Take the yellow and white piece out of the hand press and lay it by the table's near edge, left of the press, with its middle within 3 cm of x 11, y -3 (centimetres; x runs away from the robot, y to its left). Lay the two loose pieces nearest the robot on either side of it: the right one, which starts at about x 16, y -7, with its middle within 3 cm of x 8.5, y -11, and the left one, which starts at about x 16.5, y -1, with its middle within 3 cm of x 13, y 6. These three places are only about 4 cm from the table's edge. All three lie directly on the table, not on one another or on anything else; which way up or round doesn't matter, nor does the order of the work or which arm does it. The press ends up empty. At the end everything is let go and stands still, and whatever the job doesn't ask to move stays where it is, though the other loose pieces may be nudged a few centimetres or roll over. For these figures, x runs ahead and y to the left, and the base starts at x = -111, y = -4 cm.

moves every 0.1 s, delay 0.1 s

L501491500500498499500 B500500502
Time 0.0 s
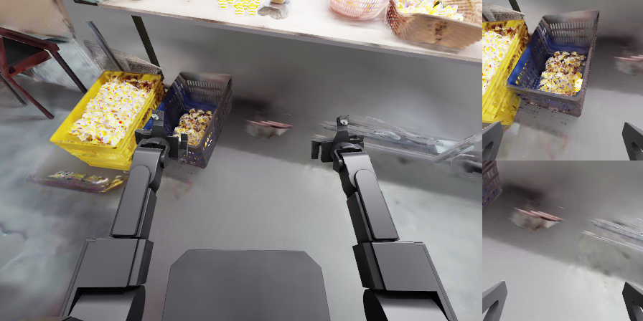C560 R575633349509556583599484500100e581606232 L440629352493552585599515499099e433606234

L499482499501495498500
L502463500504492497500
L506451500504491496500
L509440501505491495500
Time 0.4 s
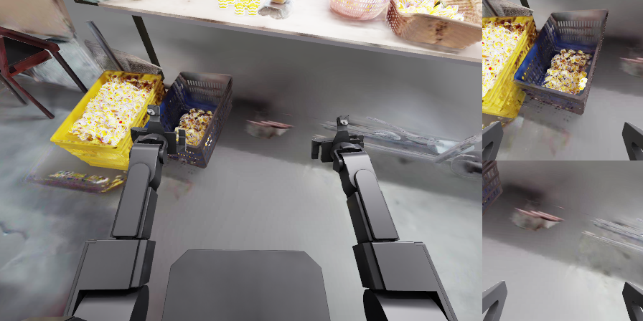C560 R575633349509556583599484500100e581606232 L439623350487554583599513507099e435607234

L505434503506490496500
L505430505508490496500
L506432503507490495500
L506440502506491495500
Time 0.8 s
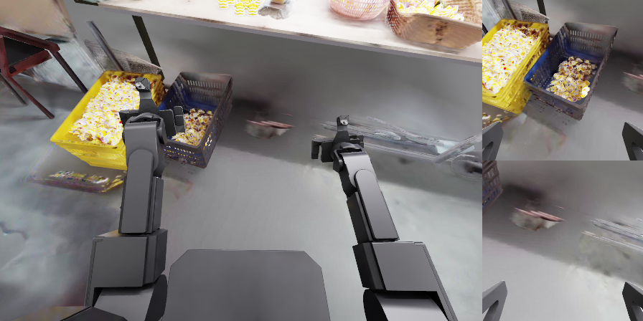C560 R575633349509556583599484500100e581606232 L441605350479553582598509519099e442608238

L505445503507491496500
L504461502505492496500e506495521
L505473502504494496500e501496516
L504485502503498500500
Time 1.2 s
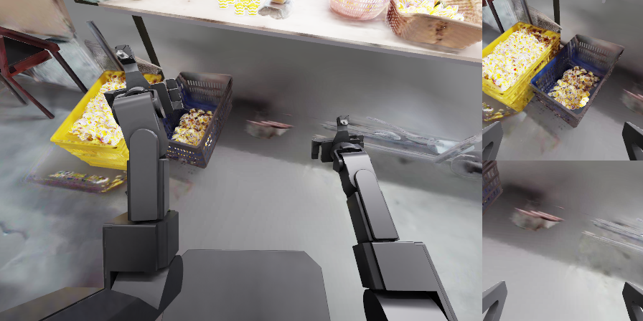C560 R575633349509556583599484500100e581606232 L441587350470551581594501533099e448607247

L500491501
L499495501
L499495500
L500495500
L500495500
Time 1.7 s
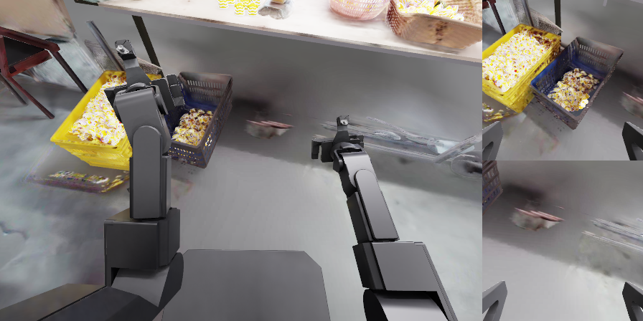C560 R575633349509556583599484500100e581606232 L442584350469549581594501535099e448606249

L500496501
L500497501
L500497501
L500497501
L500498500
hold
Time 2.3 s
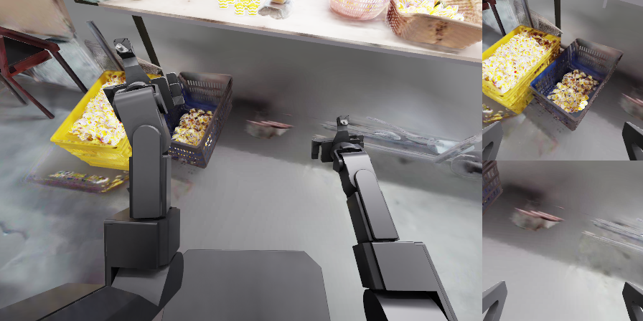C560 R575633349509556583599484500100e581606232 L443583350469549582594500535099e448606249

B505501497
B510501495
B515502493
B519503493
B523504491
B524504491
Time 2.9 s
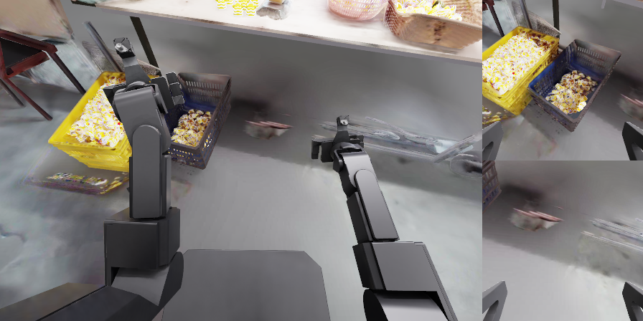C560 R576635347509556583599484500100e582608230 L444585348470549582594500535099e449608247

B524504491
B519503494
B519504494
B520504493
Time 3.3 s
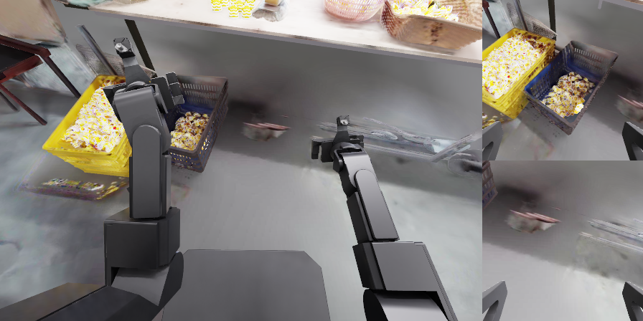C560 R573632346510556583599484499100e578606229 L441583348470549582594500534099e445606248

B522504492
B524504491
B520504494
B520504494
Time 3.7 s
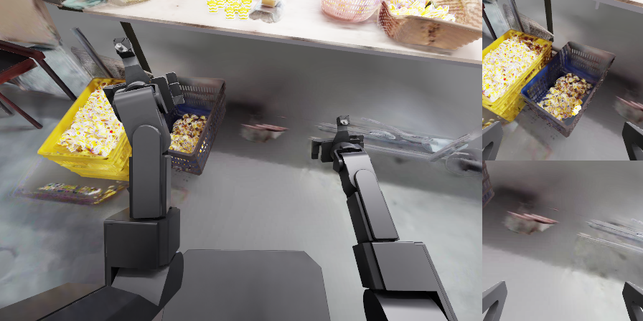C560 R576631351509556583599484500100e582605234 L444582352470549582594500534099e449605251

B520504493
B521504492
B523504491
B524504491
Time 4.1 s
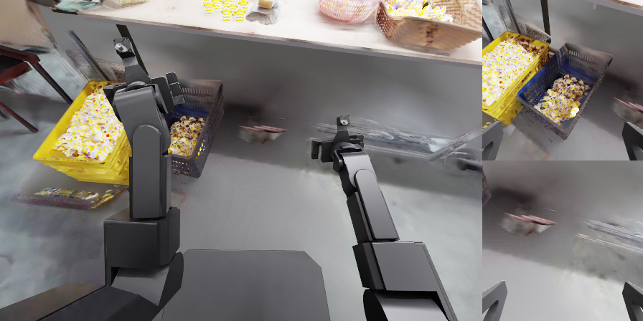C560 R575632347509556583599484500100e580605230 L443583348470549582594500534099e447606247

B519503494
B520503494
B520504493
B521504492
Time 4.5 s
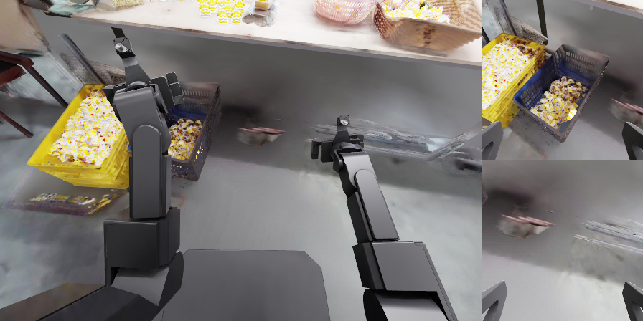C559 R577632349509556583599484500100e582605232 L445582351470549582594500534099e449606250

B523505491
B519504494
B520504494
B520504493
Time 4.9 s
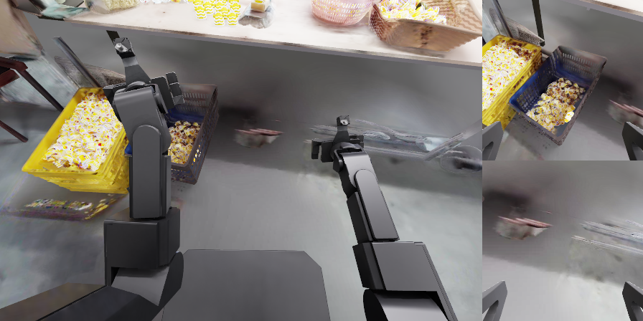C560 R574634346510556583599484499100e579608229 L442585348470549582594500534099e447608247

B522504492
B524505491
B520504494
B520504494
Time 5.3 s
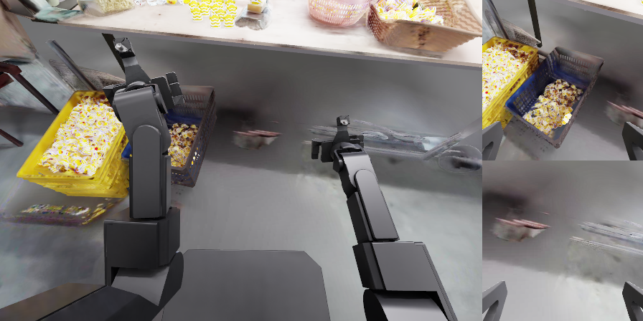C560 R574632348509556583599484500100e580605231 L442582349470549582594500534099e447605248

B520504493
B521504492
B523505491
B524505491
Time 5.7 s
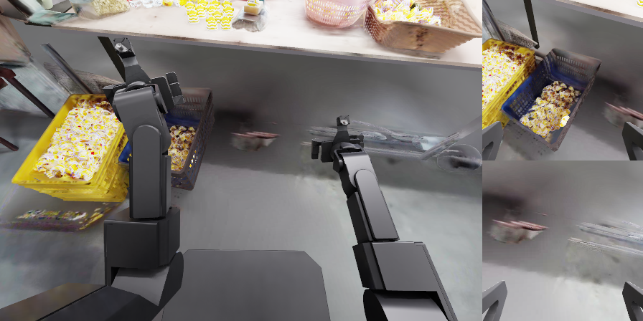C561 R575635347508556583599484501100e583609230 L443586347469549582593500536099e450609246

B524505491
B524505491
B524505492
B524505491
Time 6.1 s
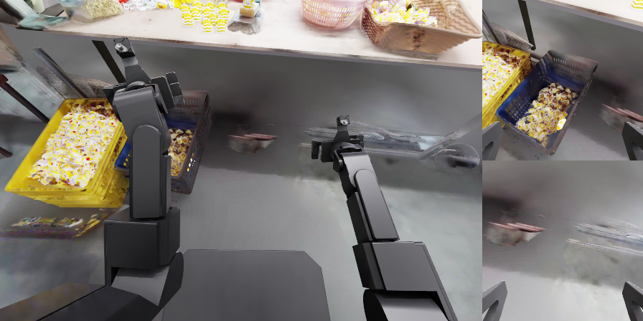C559 R577631352509556583599484500100e583605235 L445582352469549582594500535099e450605251

B524505491
B524505491
B524505491
B524505491
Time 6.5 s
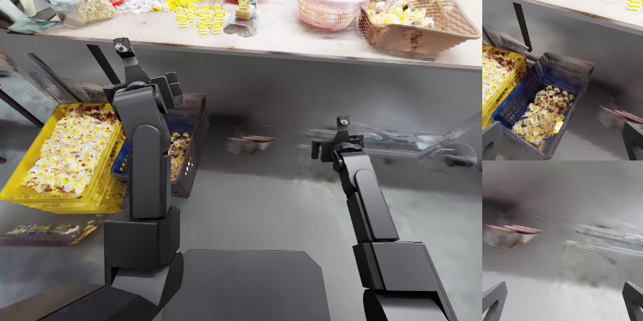C560 R575631348509556583599484500100e581605231 L443582350470549582594500534099e448605249

B524505491
B524505491
B524505491
B524505492
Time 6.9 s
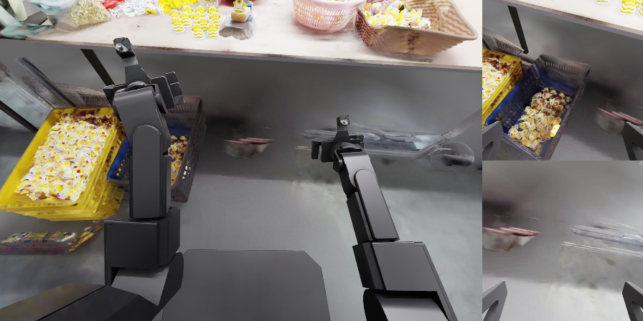C560 R579634348509556583599484500100e585608231 L447585348469549582594500535099e453608247

B524505491
B524505491
B524505491
B524505491
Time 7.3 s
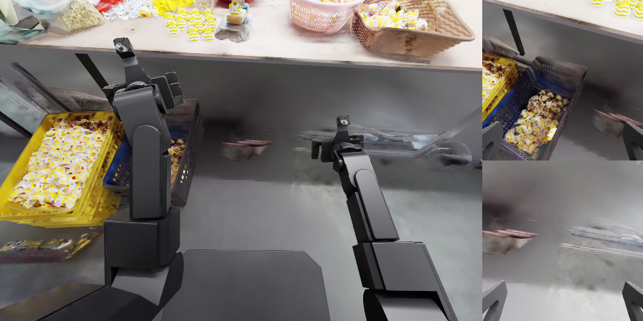C560 R580634348509556583599484500100e586607231 L448584349469549582594500535099e453607248

B524505491
B524504491
B524504491
B524504491
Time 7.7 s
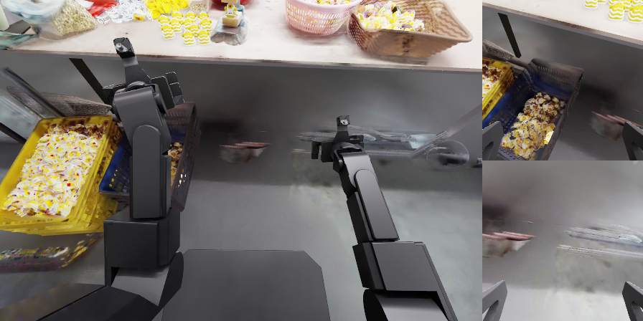C560 R576633350509556583599484500100e582606233 L444583351470549582594500534099e449606250

B519503494
B520503494
B520503493
B522503492
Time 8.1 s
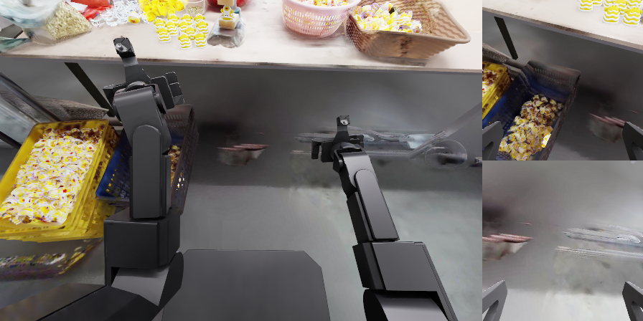C560 R573630352509556583599484500100e580603235 L441580353469549582594500535099e447604252

B524504491
B520503494
B520503494
B520503493
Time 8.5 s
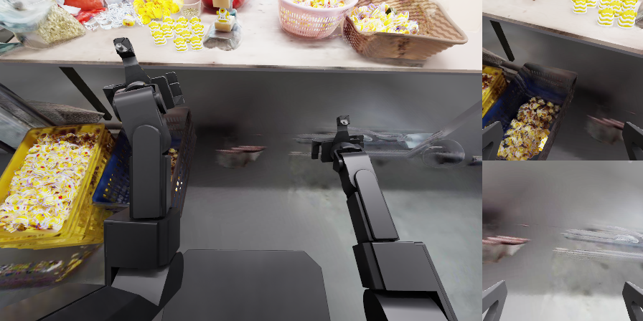C560 R578631348509556583599484500100e584604231 L446582350470549582594500534099e451605249

B522503492
B524503492
B520503494
B520503494
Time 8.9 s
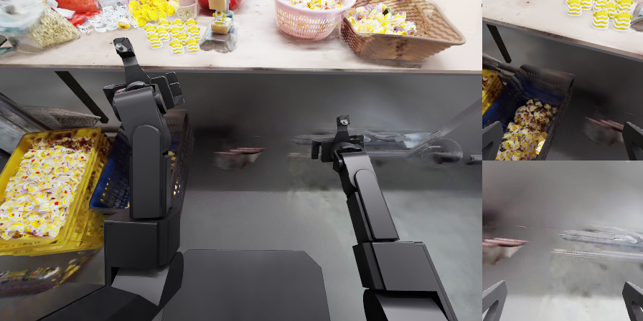C560 R578635348509556583599484500100e584608231 L446585349469549582594500535099e451608248

B520503493
B521503492
B523503492
B524503491
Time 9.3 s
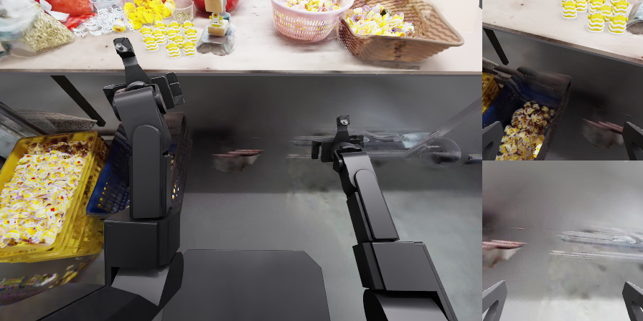C560 R575630347509556583599484500100e582603230 L443580348469549582594500535099e449603247

B524503491
B524503491
B524503491
B524504491
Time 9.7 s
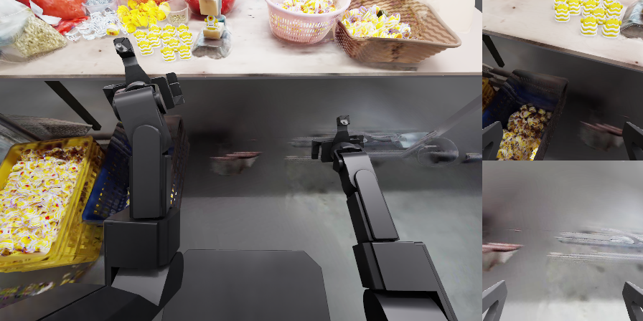C560 R574633349509556583599484500100e581607232 L442584350469549582594500535099e448607249

B524504491
B520503494
B520503494
B520503493
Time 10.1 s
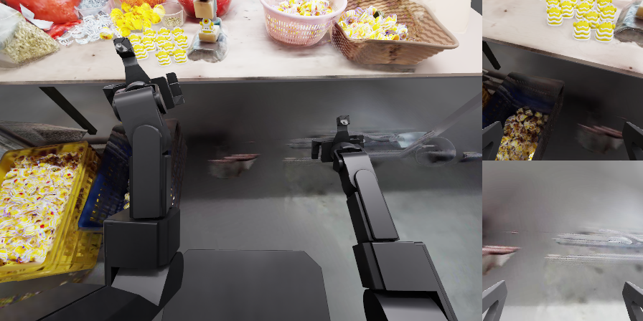C560 R577633346509556583599484500100e583606229 L445583347470549582594500535099e450606246

B521503492
B523504491
B524504491
B524504491
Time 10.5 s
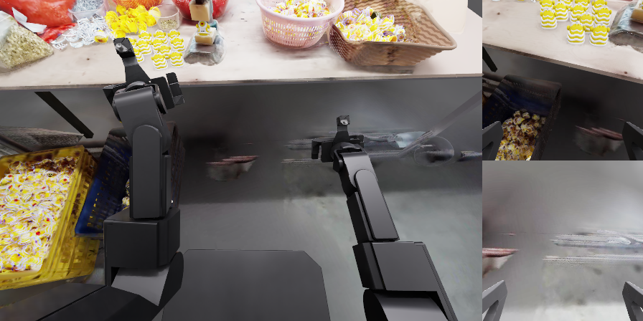C560 R576630351509556583599484500100e582603234 L444581352469549582594500535099e450604251

B520503494
B520503494
B520503493
B521503492
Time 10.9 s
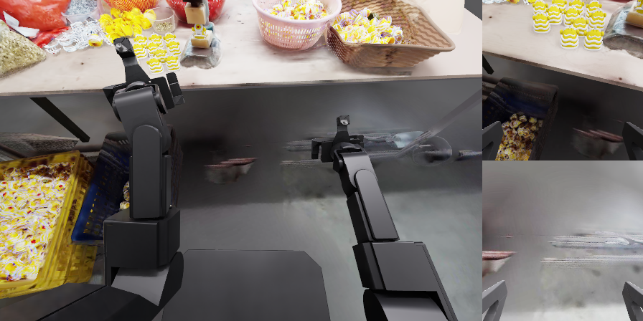C560 R575636347509556583599484500100e581610230 L443587348470549582594500535099e448610247

B523504491
B524504491
B519503494
B520503494
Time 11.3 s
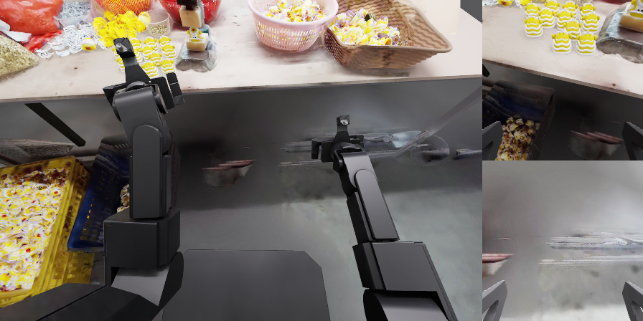C560 R573632349509556583599484500100e580605232 L441582350469549582594500535099e447605248

B520503493
B522504492
B524504492
B520503494
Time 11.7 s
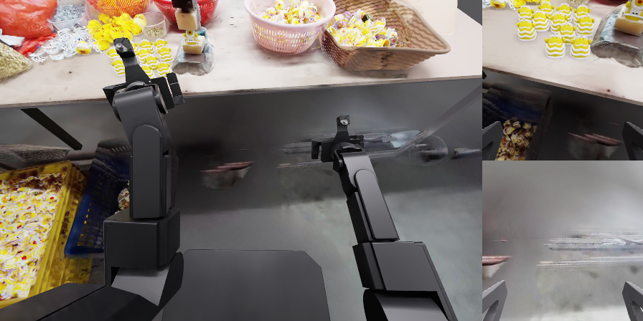C560 R575633344509556583599484500100e581606227 L443583346470549582594500534099e448606245

B520503494
B520503493
B521504492
B523504491
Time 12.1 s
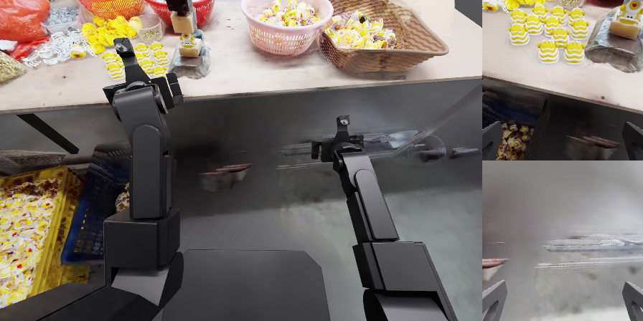C559 R572629353509556583599484500100e579603236 L440580354469549582594500535099e446603253

B524504491
B524504491
B524504491
B524505491
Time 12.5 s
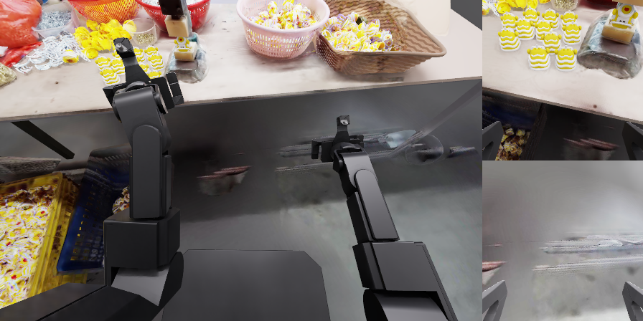C559 R575626352509556583599484500100e581599235 L443577353470549582594500535099e448600252

B524505491
B524505492
B519504494
B520503494
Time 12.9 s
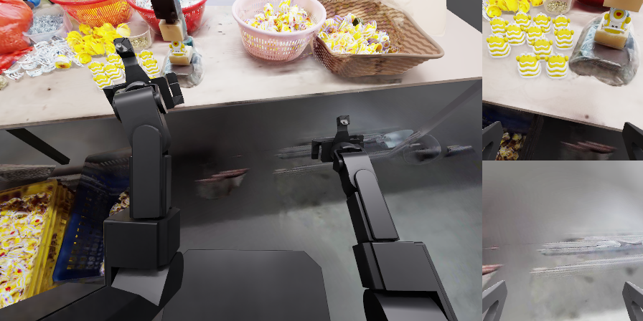C560 R577633347509556583599484500100e583606230 L445584348470549582594500535099e450607247

B520503493
B517503495
B514502497
B511502498
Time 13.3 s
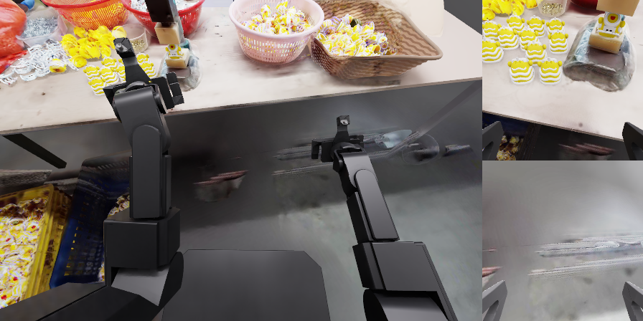C561 R573634346509556583599484500100e579607229 L441584347469549582594500535099e446608246

B507501499
B506501500
B505501500
B505501500
L496503505499500499462 B505501500
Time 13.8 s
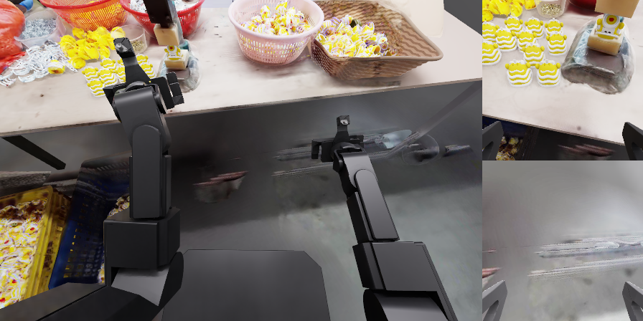C561 R573634346509556583599484500100e579607229 L441584347469549582594500535099e446608246

L493507510498499499462 B505501500
L486513519497498499476 B505501500
L480517526497497499500 B505501500
L474521529496496499500e482491521 B505502499
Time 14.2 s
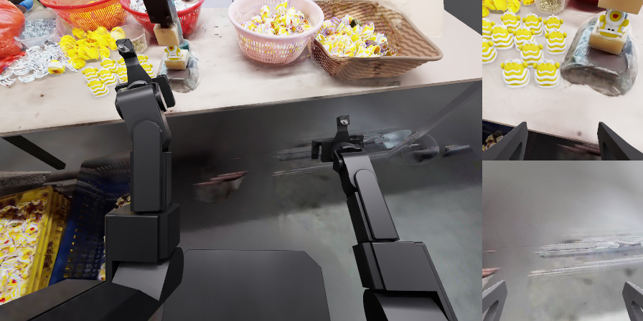C561 R573634346509556583599484500100e579607229 L439588351469551581593500536058e445607248

L473524530495496499500e481489522 B505502500
L476520527495496500500 B505502500
L482518522496496499500 B505502500
L488513516497497499500
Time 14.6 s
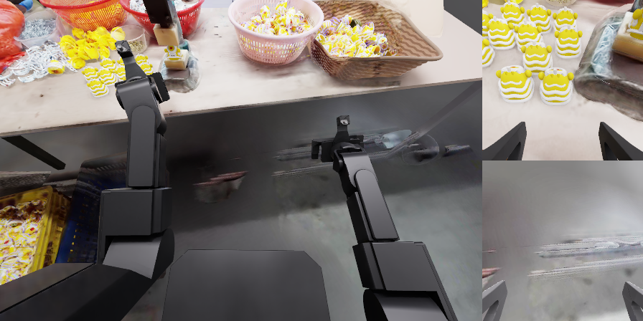C561 R573634346509556583599484500100e579607229 L430596361466555577591500541060e441604255

L490510511496498498500
L493503506
L494498503
L495497502
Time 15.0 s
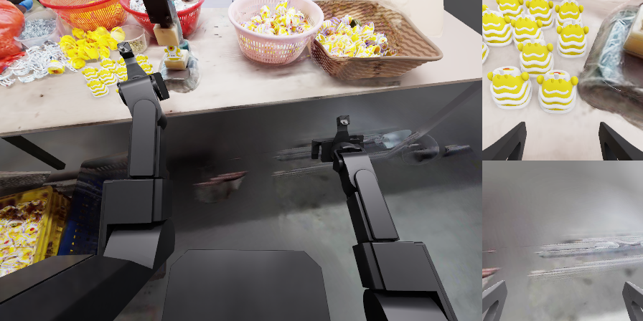C561 R573634346509556583599484500100e579607229 L429599364465558574591500542060e441602258

L495497502
L495497502
L496498501
L498499501
hold
